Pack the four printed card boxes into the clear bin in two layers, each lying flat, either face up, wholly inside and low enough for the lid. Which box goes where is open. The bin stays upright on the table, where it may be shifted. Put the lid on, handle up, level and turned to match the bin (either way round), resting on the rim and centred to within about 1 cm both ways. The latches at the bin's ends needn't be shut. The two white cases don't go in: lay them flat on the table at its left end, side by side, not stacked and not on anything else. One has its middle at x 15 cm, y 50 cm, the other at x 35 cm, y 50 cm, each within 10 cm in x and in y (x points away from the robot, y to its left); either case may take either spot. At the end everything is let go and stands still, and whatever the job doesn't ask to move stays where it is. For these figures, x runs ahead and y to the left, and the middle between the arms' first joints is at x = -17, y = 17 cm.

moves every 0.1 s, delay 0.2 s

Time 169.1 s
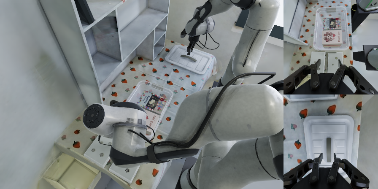C553 R603733526501600500554500584045e625583449 L484692338516594530588500453069e579578285

R499498497
R499498497
R499506497
R499515497
R499524497
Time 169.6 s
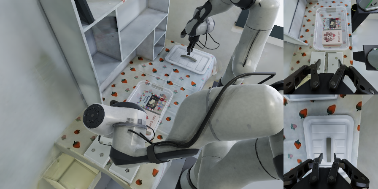C553 R603733526501600500554499584045e625583449 L484692338516594530588500453069e579578285

R501532498
R505535501
R508534503
R508531504
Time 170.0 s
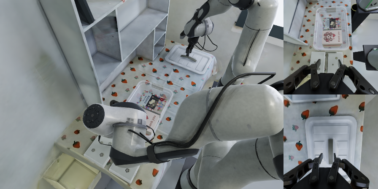C553 R601736525498600500554501584045e623583450 L484692338516594530588500453069e579578285

R506528505
R504521506
R503516507
R503512506500500500495
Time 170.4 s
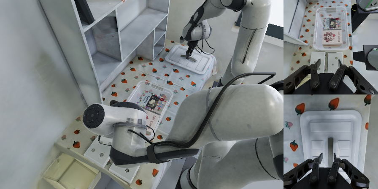C553 R602743524500600500554500584045e617586454 L484692338516594530588500453069e579578285

R502510506500500500495
R503509505
R503509504
R503509504
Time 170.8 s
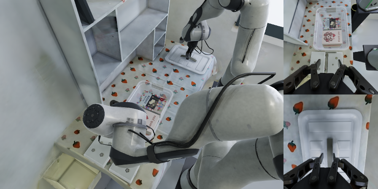C553 R602744525500600500554500584040e616587455 L484692338516594530588500453069e579578285

R502508504
R501505503
R500502501
hold
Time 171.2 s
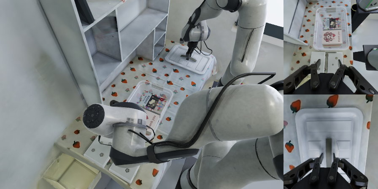C553 R603746525500600500554500584040e614588456 L484692338516594530588500453069e579578285

hold
R500499499500500501460
R500499499500500501460
R500500499500500500462
